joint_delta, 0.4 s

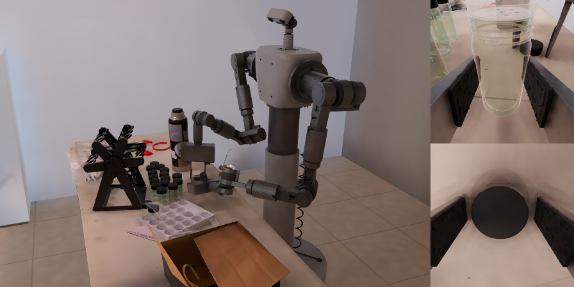R joints -92 115 -123 112 -26 -121 -45, 346 -218 13, 1 0 -100, -91 42 -1, 60. L joints -93 -94 132 -87 -64 46 70, 394 -83 51, 8 -96 -28, -100 -9 1, 36. Camera 939 1680 916, -32 -88 -34, -94 34 0

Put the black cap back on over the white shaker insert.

R513504493495509490512473 L500499501499499501501491
